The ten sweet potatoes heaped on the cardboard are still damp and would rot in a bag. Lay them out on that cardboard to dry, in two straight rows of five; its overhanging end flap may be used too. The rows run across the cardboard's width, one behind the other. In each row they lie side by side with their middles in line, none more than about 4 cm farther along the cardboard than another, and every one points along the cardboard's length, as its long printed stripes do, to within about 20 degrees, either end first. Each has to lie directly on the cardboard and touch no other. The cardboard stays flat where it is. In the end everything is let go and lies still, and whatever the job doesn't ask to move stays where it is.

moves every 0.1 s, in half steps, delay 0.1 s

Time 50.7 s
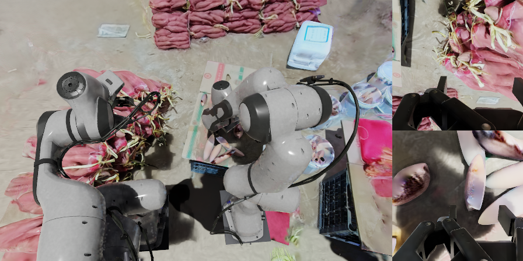C562 R532765388510599489423500436060e551611325 L420678374496589546400498494089e445633227

R500594484
R498584486500504504500
R495562491
R494544499
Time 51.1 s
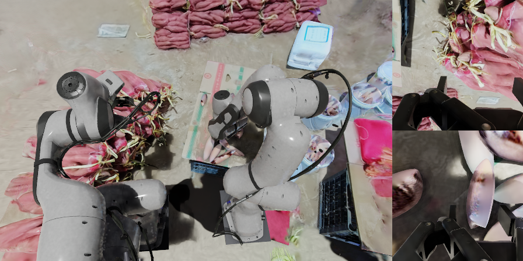C562 R533777386509599489423500436060e555616335 L420678374496589546400498494089e445633227

R494524503
R493510505
R493504505
R494500503
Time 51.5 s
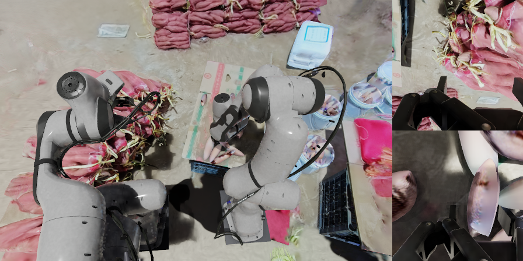C562 R533783385508599488423499436060e556620341 L420678374496589546400498494089e445633227

R494500503504504500460
R494502501502504500460
R496502502502502500460
R498502500502502500460
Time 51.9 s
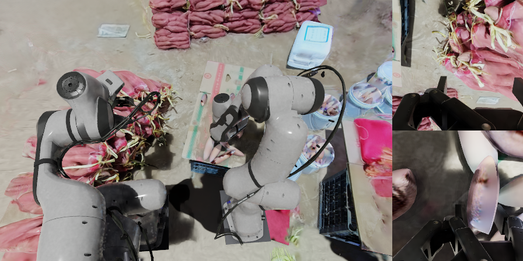C562 R533783386508599489423499437047e556620341 L420678374496589546400498494089e445633227

R500500500500500500463
R500500500500500500466
R500500500500500500466
R500466500500500500466
